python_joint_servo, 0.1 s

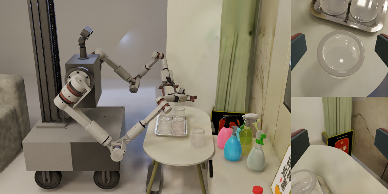R joints 136 -86 -96 -88 55 66 -32, 712 -58 208, 64 74 -19, 76 -65 -1, 76. L joints -132 -71 118 -110 -67 96 23, 605 172 122, 13 -65 -75, -98 -20 0, 77. Torso joints 0. Base. Camera 434 -1885 867, 0 94 -34, 100 0 0
right.servo_j([2.367, -1.506, -1.671, -1.541, 0.954, 1.152, -0.551])
right.gripper.move(0.076)
left.servo_j([-2.298, -1.236, 2.052, -1.913, -1.173, 1.673, 0.406])
left.gripper.move(0.077)
torso.move(0.000)
base.move(0.000, 0.000, 0.000)

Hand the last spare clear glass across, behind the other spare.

right.servo_j([2.248, -1.408, -1.553, -1.549, 0.983, 1.109, -0.615])
right.gripper.move(0.078)
left.servo_j([-2.298, -1.236, 2.050, -1.913, -1.173, 1.675, 0.406])
left.gripper.move(0.078)
base.move(0.000, 0.000, -0.006)
